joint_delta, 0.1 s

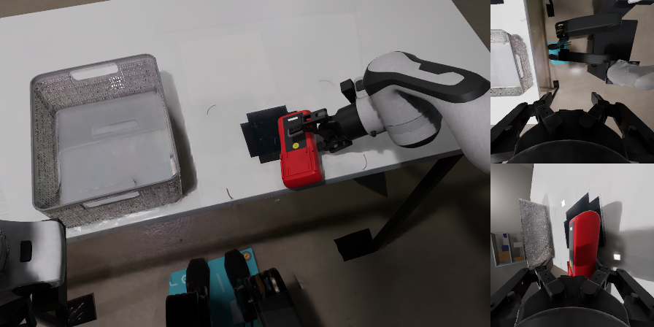R joints -39 43 32 -100 42 126 -78, 669 -222 58, 15 79 -59, -10 -58 -81, 85. L joints 0 -43 0 -144 1 101 44, 327 256 318, 0 1 -100, -100 -2 0, 85. Camera 148 20 901, 50 -11 -86, -21 -98 0

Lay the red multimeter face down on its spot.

R482489489501488482498499
